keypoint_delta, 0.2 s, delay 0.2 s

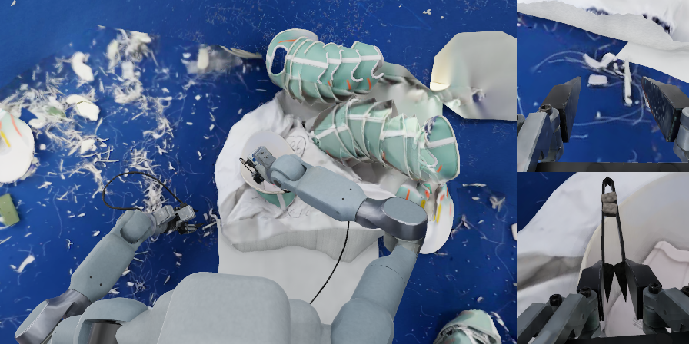R -4 1385 449, -31 91 29, 68 0 74, 19. L -203 1450 297, 53 81 26, 43 0 -90, 50. Camera 1529, 1 95 31, 100 -1 0

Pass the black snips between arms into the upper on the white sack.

R525505509531500536513500499 L509527469490505512485505499
